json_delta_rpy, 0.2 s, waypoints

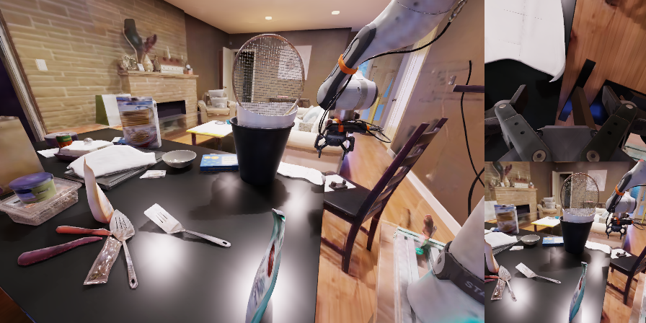R 348 -414 127, -3 0 -100, -92 -39 3, 89. Camera 213 420 431, 54 -74 -41, -79 -61 4

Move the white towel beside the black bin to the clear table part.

{"arm": {"position": {"x": 7.8, "y": -12.7, "z": -22.0}, "rotation": {"roll": -0.4, "pitch": -1.1, "yaw": -6.5}}}
